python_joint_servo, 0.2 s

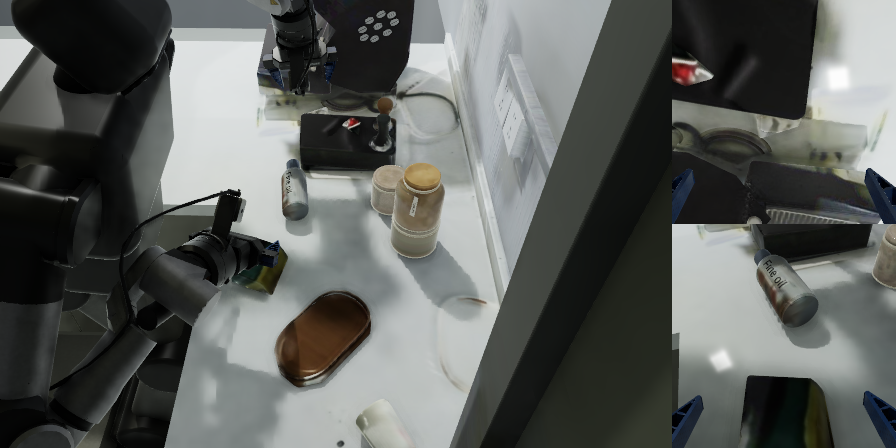R joints 3 -42 33 -148 133 -54 68, 197 37 116, 23 83 -51, 96 -28 -1, 100. L joints 40 106 46 -122 -93 -84 -36, 280 467 193, 8 28 -96, -99 -6 -10, 101. Camera 373 -691 912, -1 70 -72, 100 2 0
right.servo_j([0.060, -0.736, 0.570, -2.587, 2.320, -0.950, 1.184])
right.gripper.move(0.100)
left.servo_j([0.705, 1.842, 0.798, -2.133, -1.625, -1.463, -0.632])
left.gripper.move(0.101)

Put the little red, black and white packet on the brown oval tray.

right.gripper.move(0.101)
left.servo_j([0.526, 1.794, 0.627, -2.017, -1.595, -1.435, -0.708])
